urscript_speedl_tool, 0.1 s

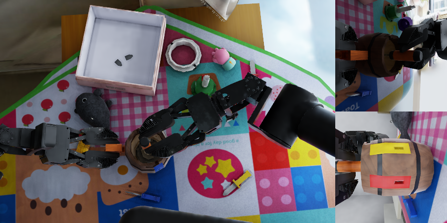R -42 977 163, -88 24 -42, 43 0 -90, 20. L -124 1049 160, 88 47 0, 0 0 -100, 16. Camera 1115, 0 97 23, 100 0 0

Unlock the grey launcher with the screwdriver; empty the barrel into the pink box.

speedl(in_tool([-0.095, 0.016, -0.017, 0.40, 0.04, 0.19]), a=5) # right
rq_move(255) # right
speedl(in_tool([0.000, 0.000, 0.000, 0.00, 0.00, 0.00]), a=5) # left
rq_move(255) # left
